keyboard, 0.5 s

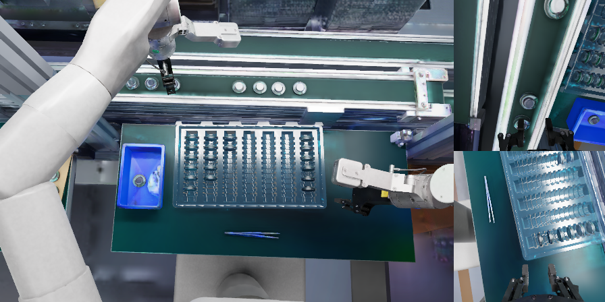R 243 812 101, -46 88 10, 21 0 98, 28. L -129 805 356, -4 100 -1, 23 0 -97, 30. Camera 961, 0 97 23, 100 0 0

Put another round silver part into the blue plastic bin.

R> z2 L> d2 f8 w2
